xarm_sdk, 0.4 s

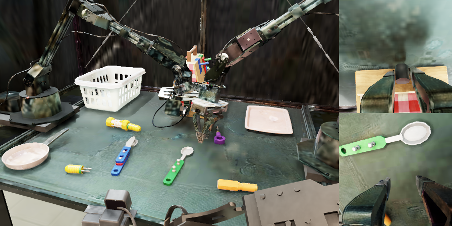R -62 -124 73, -22 17 -96, 93 -26 -26, 34. L 176 0 32, 37 1 -93, -5 100 -1, 18. Camera -727 -251 432, 87 29 -40, 32 -95 0
right.set_servo_cartesian([-61.7, -124.2, 72.6, -164.7, -5.8, 73.0])
right.set_gripper_position(464)
left.set_servo_cartesian([175.7, -0.1, 31.7, -179.7, 21.6, -176.8])
left.set_gripper_position(242)

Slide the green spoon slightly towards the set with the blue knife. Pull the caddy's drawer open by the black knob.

right.set_servo_cartesian([-10.9, -158.3, 89.9, -152.7, -11.9, 71.3])
right.set_gripper_position(479)
left.set_servo_cartesian([155.2, -0.9, 30.9, -179.6, 21.7, -176.8])
left.set_gripper_position(0)
